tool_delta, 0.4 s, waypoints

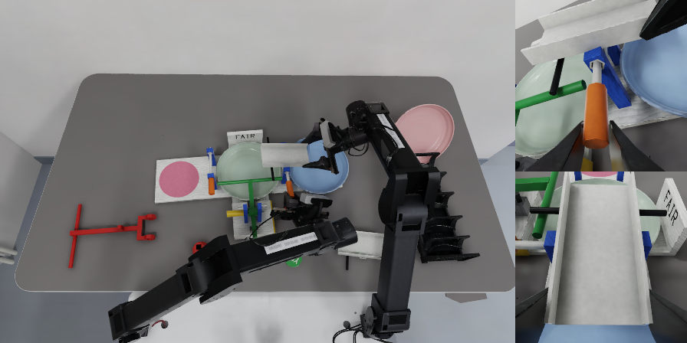R 148 796 431, -81 58 -9, -10 1 99, 68. L 100 807 308, -29 45 84, 90 42 8, 17. Camera 896, 1 90 43, 100 -1 0

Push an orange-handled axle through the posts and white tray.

R500500500500500500497 L507501511499500497483
